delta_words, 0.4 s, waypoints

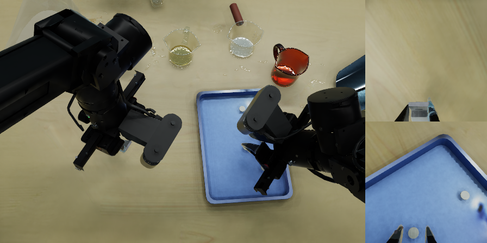R 143 674 256, -57 73 38, 56 1 83, 20. L -69 646 242, 16 98 -11, -49 -2 -87, 17. Camera 711, 4 92 40, 100 -4 0

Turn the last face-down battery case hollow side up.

R right 0 tipaway 0 open 1 L right 19 up 1 away 10 tipnear 5 ccw 14 tipright 13 close 15
